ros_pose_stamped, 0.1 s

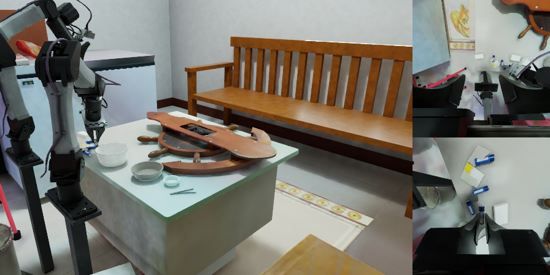R 225 71 65, 12 51 -85, 96 -26 -2, 14. L 273 283 319, 49 3 -87, 4 -100 -1, 87. Camera -278 -1086 513, 65 67 -35, 72 -69 0
right_pose: {position: {x: 0.2247, y: 0.0708, z: 0.0651}, orientation: {x: -0.767, y: -0.581, z: -0.210, w: 0.174}}
right_gripper: {position: 0.0136}
left_pose: {position: {x: 0.2731, y: 0.2828, z: 0.3191}, orientation: {x: -0.967, y: -0.018, z: -0.255, w: 0.009}}
left_gripper: {position: 0.0870}

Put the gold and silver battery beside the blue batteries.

right_pose: {position: {x: 0.2278, y: 0.0687, z: 0.0351}, orientation: {x: -0.764, y: -0.584, z: -0.217, w: 0.167}}
right_gripper: {position: 0.0000}
left_pose: {position: {x: 0.2731, y: 0.2827, z: 0.3192}, orientation: {x: -0.967, y: -0.018, z: -0.255, w: 0.008}}
